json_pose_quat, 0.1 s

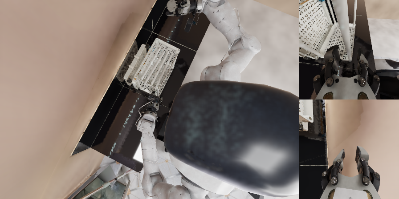R 308 -579 401, 85 52 1, 0 -1 100, 34. L 223 -186 105, -3 -95 -31, -100 2 2, 50. Camera 218 14 1062, 5 -15 -99, -95 -31 0
{"right": {"position": [0.308, -0.579, 0.401], "rotation": [0.345, 0.346, 0.615, 0.619], "gripper": 0.034}, "left": {"position": [0.223, -0.186, 0.105], "rotation": [0.425, 0.571, -0.574, 0.405], "gripper": 0.050}}

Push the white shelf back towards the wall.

{"right": {"gripper": 0.035}, "left": {"position": [0.223, -0.174, 0.108], "rotation": [0.425, 0.571, -0.575, 0.404]}}
